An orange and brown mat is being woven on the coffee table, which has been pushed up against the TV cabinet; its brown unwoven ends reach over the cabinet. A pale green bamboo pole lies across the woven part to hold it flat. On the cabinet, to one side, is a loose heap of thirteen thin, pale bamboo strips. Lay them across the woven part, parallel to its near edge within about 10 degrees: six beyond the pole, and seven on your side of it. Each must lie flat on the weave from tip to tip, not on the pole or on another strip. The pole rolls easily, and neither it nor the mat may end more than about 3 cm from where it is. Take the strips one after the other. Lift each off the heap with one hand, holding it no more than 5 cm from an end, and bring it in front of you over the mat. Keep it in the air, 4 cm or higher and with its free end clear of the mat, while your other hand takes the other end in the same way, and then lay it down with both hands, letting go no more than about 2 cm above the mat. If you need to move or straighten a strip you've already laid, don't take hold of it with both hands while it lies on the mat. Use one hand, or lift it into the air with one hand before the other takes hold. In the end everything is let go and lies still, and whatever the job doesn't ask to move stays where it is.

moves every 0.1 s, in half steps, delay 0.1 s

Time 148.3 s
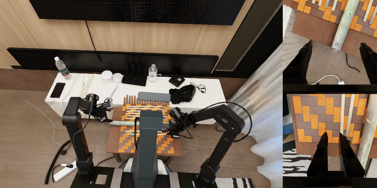C555 R542732339461592499500501600014 L447732370554581521535500406079

L383492580507458487500
L383492580509458487500
L381492581509458489500
L382490583511460489500
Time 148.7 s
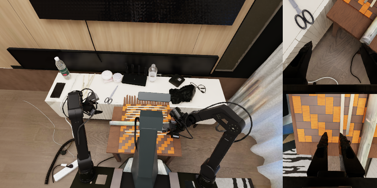C555 R542732339461592500501500600014 L426730386555574539559500419079

L384490582513460491500
L383492580513460491500
L385492578515462491500
L385492578516462493500
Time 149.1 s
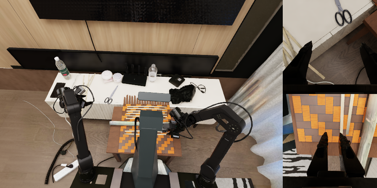C555 R542732339461592500501500600014 L405728402547565560579499439079

L391494574516464495500
L397492571516466497500
L412494560514470497500
L425494551512476499500
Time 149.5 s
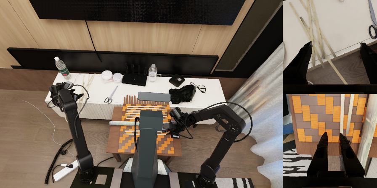C555 R542732339461592500501500600014 L385727416534556576592499460079

L445496538510482499500
L458496529508486499500
L477496516504492500500
L488496507
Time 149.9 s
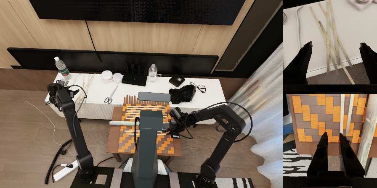C555 R542732339461592500501500600014 L376726423526551582595500470079

L494496502
L496498502
L496498500
L496498500
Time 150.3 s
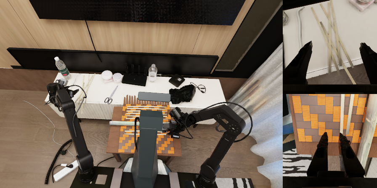C555 R542732339461592500501500600014 L375726423526551582595500470079

hold
hold
hold
hold
R500500500500500500515 L498506498492500503460
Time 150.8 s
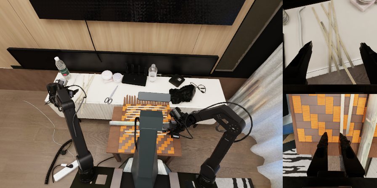C555 R542732339461592500501500600014 L375726423525551582596500471079

R500500500500500500515 L496514494484500505460
R500500500500500500509 L493530488472500508460
L491538487463502511473
L491550483453502511486
